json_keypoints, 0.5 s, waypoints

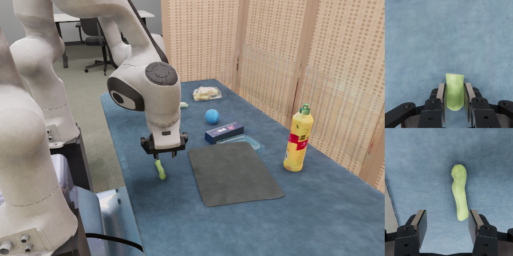R 338 -126 88, 8 40 -91, -99 14 -3, 42. L 409 213 45, 1 -21 -98, -100 -3 -1, 17. Camera 184 -825 573, 29 83 -48, 94 -33 0
{"right": {"points": [328.5, -173.5, 197.5, 368.7, -130.0, 88.7, 307.8, -121.6, 86.9]}, "left": {"points": [406.9, 238.3, 162.6, 390.0, 212.6, 45.2, 427.2, 213.5, 45.5]}}

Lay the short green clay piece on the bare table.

{"right": {"points": [315.8, -180.7, 233.9, 355.3, -135.5, 125.5, 294.3, -126.1, 124.8]}, "left": {"points": [413.4, 228.0, 144.0, 404.1, 203.0, 26.5, 424.1, 203.3, 26.6]}}
